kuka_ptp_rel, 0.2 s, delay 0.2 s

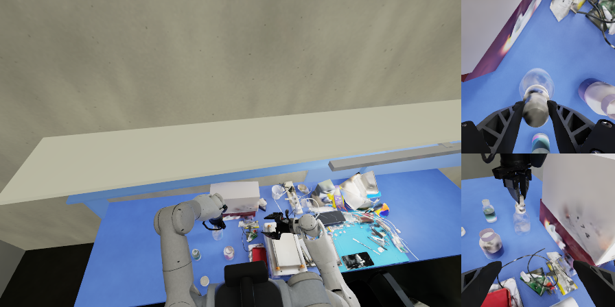R joints -99 -51 100 -113 10 26 70, 366 -167 212, 33 78 -53, 92 -39 0, 82. L joints -32 -85 67 -90 -124 38 -12, 428 105 158, 0 0 -100, -79 -61 0, 27. Camera -72 34 1288, 69 -5 -73, -11 -99 -4

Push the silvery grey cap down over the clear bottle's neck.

R: PTP_REL {A1 -0.16, A2 -0.13, A3 -0.14, A4 -0.22, A5 -0.05, A6 0.07, A7 -0.10}
R: GRIP(80.8)
L: PTP_REL {A1 0.06, A2 -0.03, A3 0.01, A4 0.06, A5 0.01, A6 -0.02, A7 0.00}
L: GRIP(10.1)
